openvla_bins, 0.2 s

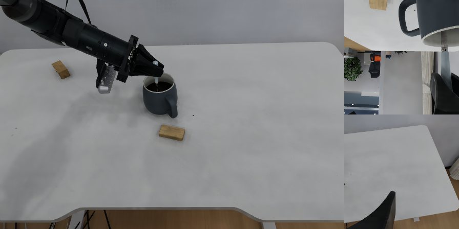R 331 -18 131, 11 -18 98, 99 11 -9, 100. L -34 -103 514, 89 33 32, 5 -75 66, 10. Camera 469, -3 -63 -77

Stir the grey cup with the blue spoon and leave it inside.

128 128 128 128 128 128 255 136 123 131 128 128 128 0
